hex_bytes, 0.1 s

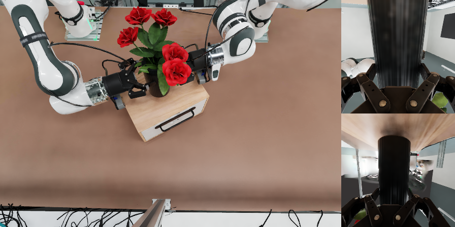R -73 647 387, 93 -2 36, -36 1 93, 89. L -37 655 399, -96 1 -28, 28 -1 -96, 89. Camera 1022, -1 94 33, 100 1 0

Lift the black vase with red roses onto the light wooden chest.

82A80280080F8028020008238027FE8017FB7F6014
